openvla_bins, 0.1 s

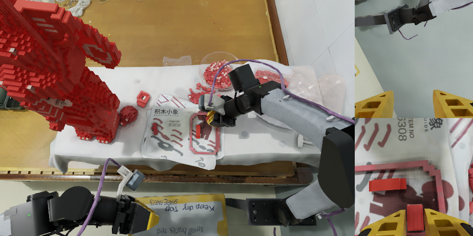R 113 1 732, -58 30 76, 7 -91 41, 13. L -60 233 501, 93 25 26, 31 -17 -94, 35. Camera 747, 0 -33 -94

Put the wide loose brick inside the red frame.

129 131 134 129 128 128 0 128 128 128 128 128 128 97
